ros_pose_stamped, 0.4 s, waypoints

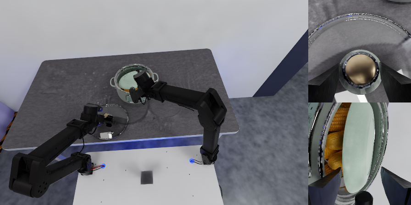R 399 15 174, 77 30 -57, 52 23 82, 54. L 261 222 52, 60 -21 -77, -31 -95 1, 55. Camera -199 -40 860, 55 -2 -83, -7 -100 -3
right_pose: {position: {x: 0.3989, y: 0.0148, z: 0.1745}, orientation: {x: 0.487, y: 0.739, z: 0.382, w: 0.267}}
right_gripper: {position: 0.0536}
left_pose: {position: {x: 0.2611, y: 0.2218, z: 0.0519}, orientation: {x: 0.930, y: -0.148, z: 0.332, w: 0.058}}
left_gripper: {position: 0.0546}

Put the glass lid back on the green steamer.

right_pose: {position: {x: 0.3987, y: 0.0209, z: 0.2012}, orientation: {x: 0.502, y: 0.764, z: 0.334, w: 0.229}}
right_gripper: {position: 0.0546}
left_pose: {position: {x: 0.2607, y: 0.2223, z: 0.0505}, orientation: {x: 0.930, y: -0.144, z: 0.333, w: 0.053}}
left_gripper: {position: 0.0066}
